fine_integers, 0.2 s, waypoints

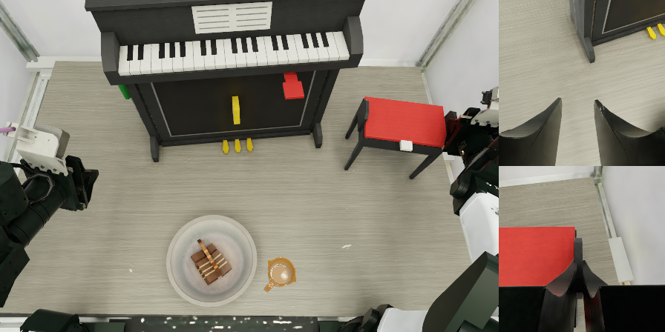R 419 -493 195, 95 -14 -27, -15 -99 0, 7. L 287 251 233, 89 -20 -42, -23 -97 -2, 35. Camera 12 -44 826, 43 -2 -90, 0 -100 2
41853,-49276,19483,24253,-1835,18425,744,28662,25107,23341,25402,-3094,16334,3510

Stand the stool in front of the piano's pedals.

41853,-49276,21083,23936,-1785,18753,0,27164,25613,23841,24996,-4888,15086,3514
